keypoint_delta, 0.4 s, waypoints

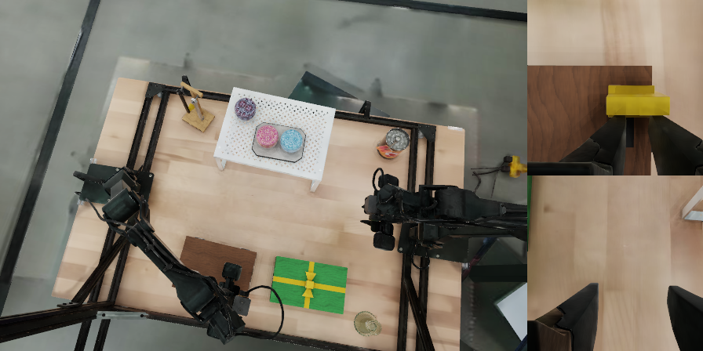R 268 929 156, -46 89 8, 17 0 99, 33. L -83 1060 -64, 29 95 -7, -24 0 -97, 11. Camera 1147, 0 96 27, 100 0 0

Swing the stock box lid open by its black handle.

R500500500499500495501500504 L444480497517492477525492509
